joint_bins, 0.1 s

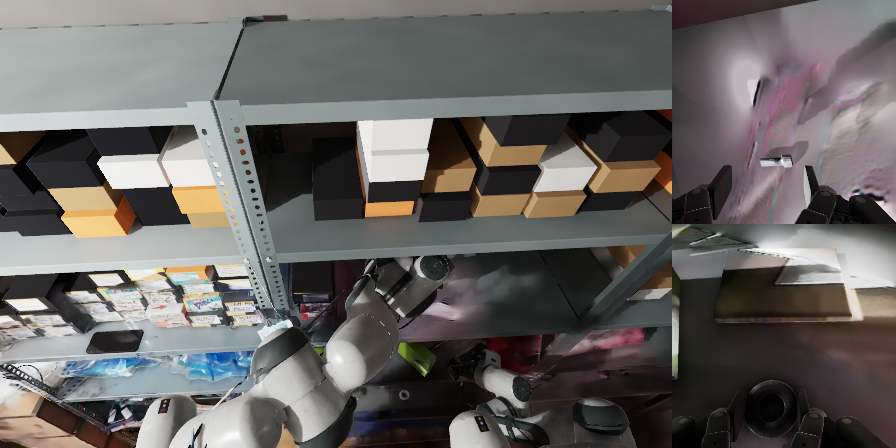R joints 100 -96 -152 -97 -104 187 -8, 483 -466 15, 53 32 -78, 51 -86 0, 46. L joints 101 -50 -140 -84 -18 145 -35, 571 -260 429, 45 -7 -89, -15 -99 0, 63. Camera -104 -34 1430, 69 4 -72, 5 -100 -1

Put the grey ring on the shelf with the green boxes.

123 131 131 123 120 124 135 205 132 123 126 134 127 128 128 178
